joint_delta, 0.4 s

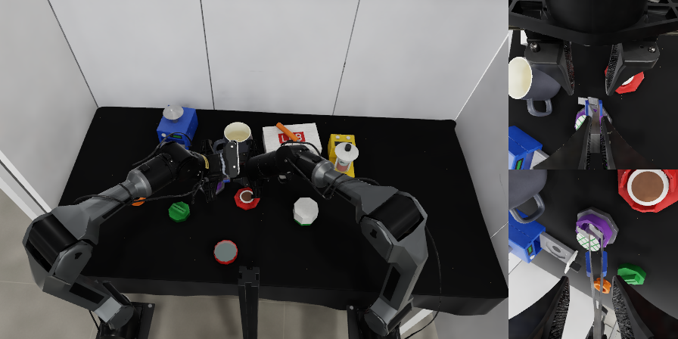R joints 39 101 -76 27 31 94, 333 36 135, 33 59 -74, -87 -11 -47, 34. L joints -40 83 -67 6 45 45, 307 76 168, 45 -31 -84, -89 -13 -43, 6. Camera -243 -19 961, 58 1 -81, 2 -100 0

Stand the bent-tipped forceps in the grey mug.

R424490510494508502501 L506502448495539419494
